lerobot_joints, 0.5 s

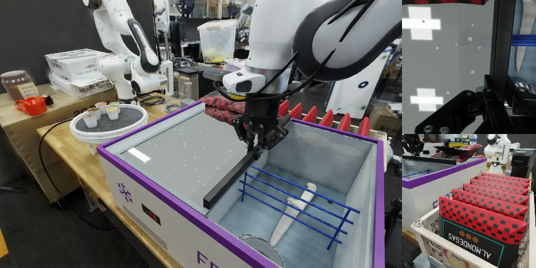R joints 31 8 -2 -122 1 130 -76, 493 271 259, 0 0 -100, -97 -23 0, 18. Camera 258 629 553, 68 -53 -50, -62 -78 -1
{"j1.pos": 31.2, "j2.pos": 7.6, "j3.pos": -2.4, "j4.pos": -122.0, "j5.pos": 0.6, "j6.pos": 130.4, "j7.pos": -76.2, "grip.pos": 20}

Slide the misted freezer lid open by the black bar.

{"j1.pos": 29.3, "j2.pos": 19.1, "j3.pos": -2.5, "j4.pos": -105.8, "j5.pos": 1.3, "j6.pos": 125.3, "j7.pos": -78.2, "grip.pos": 0}
